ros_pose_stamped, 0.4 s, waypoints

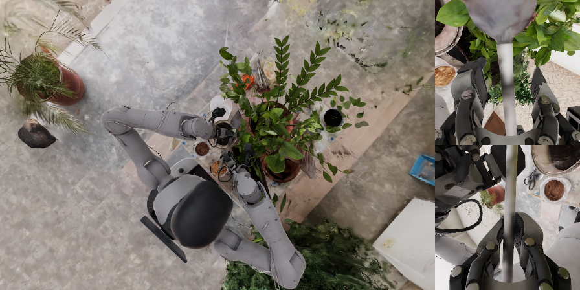R 294 69 435, 18 72 -67, -7 -67 -74, 12. L 392 95 399, 45 -56 -70, 49 -51 71, 55. Camera 272 90 1388, 3 3 -100, 68 -73 0
right_pose: {position: {x: 0.2945, y: 0.0687, z: 0.4354}, orientation: {x: -0.911, y: 0.071, z: -0.069, w: 0.401}}
right_gripper: {position: 0.0120}
left_pose: {position: {x: 0.3921, y: 0.0946, z: 0.3988}, orientation: {x: 0.860, y: 0.334, z: 0.116, w: 0.368}}
left_gripper: {position: 0.0550}

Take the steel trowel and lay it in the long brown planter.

right_pose: {position: {x: 0.2944, y: 0.0688, z: 0.4356}, orientation: {x: -0.910, y: 0.071, z: -0.070, w: 0.403}}
right_gripper: {position: 0.0000}
left_pose: {position: {x: 0.3701, y: 0.1199, z: 0.4318}, orientation: {x: 0.869, y: 0.297, z: 0.143, w: 0.370}}
left_gripper: {position: 0.0558}
